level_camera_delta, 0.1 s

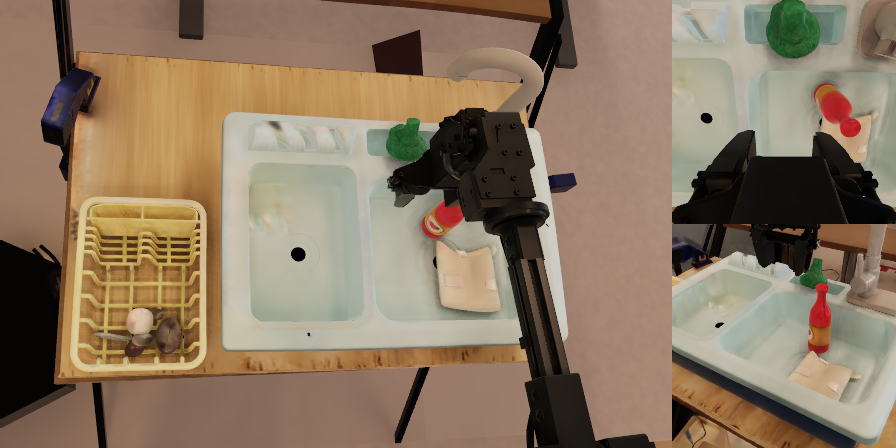R 236 621 228, 1 100 1, 100 -1 6, 44. Camera 780, 21 93 29, 98 -22 0

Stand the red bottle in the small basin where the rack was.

R526495503499500500501
